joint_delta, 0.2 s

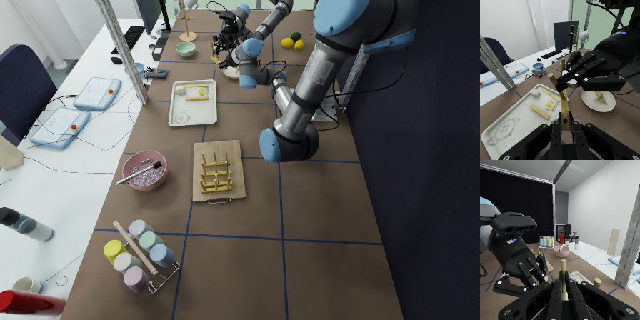R joints 38 -61 87 0 99 23, 530 -56 300, 42 87 -26, 90 -43 1, 8. L joints -29 -127 -99 -132 -90 -26, 494 -24 245, 47 -59 -66, -78 -63 0, 18. Camera 357 1109 1015, 3 -57 -82, -100 -4 -1

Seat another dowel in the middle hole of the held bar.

R495500483540487504492 L500500500499500500482
